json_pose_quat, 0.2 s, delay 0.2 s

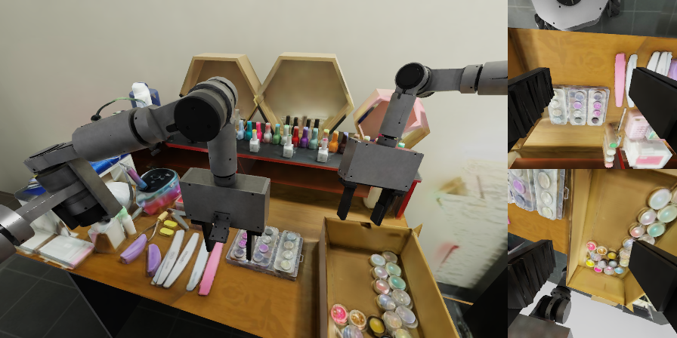R 520 -237 201, -25 20 -95, 0 -98 -21, 72. L 441 47 193, 1 0 -100, 25 97 0, 72. Base. Camera 120 2 580, 84 0 -54, -1 -100 0
{"right": {"position": [0.520, -0.237, 0.201], "rotation": [0.104, -0.986, -0.011, 0.127], "gripper": 0.072}, "left": {"position": [0.441, 0.047, 0.193], "rotation": [0.003, 0.124, 0.992, 0.000], "gripper": 0.072}, "base": [0.000, 0.000, 0.000]}

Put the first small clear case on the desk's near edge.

{"right": {"rotation": [0.103, -0.987, -0.011, 0.126]}, "base": [0.018, -0.008, 0.010]}
